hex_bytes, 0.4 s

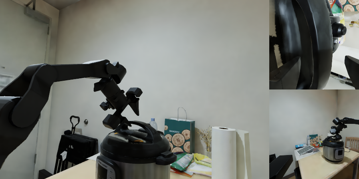R -2 70 570, 52 68 52, 51 -73 45, 52. Camera 401, 0 -8 100, 100 -4 0

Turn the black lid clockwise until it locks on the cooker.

7DC84A6C07A98397CC648
